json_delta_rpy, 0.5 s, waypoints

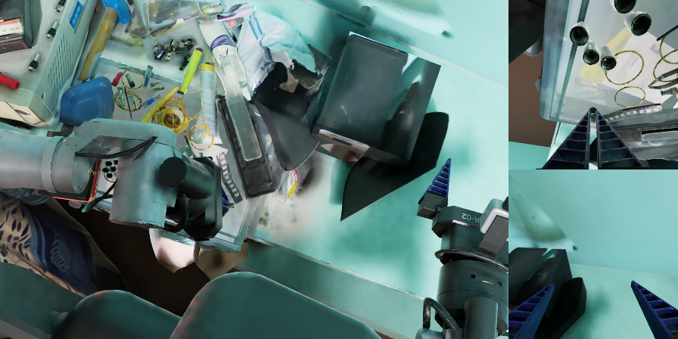R 436 -218 193, 95 15 -26, 15 -99 -1, 103. L 257 118 71, 12 -22 -97, 89 45 1, 10. Camera 129 7 1084, 19 9 -98, 41 -91 0

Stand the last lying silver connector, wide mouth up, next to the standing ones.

{"left": {"position": {"x": -1.6, "y": 0.3, "z": 12.7}, "rotation": {"roll": -0.1, "pitch": 0.0, "yaw": 0.0}, "grip": 0.00}}
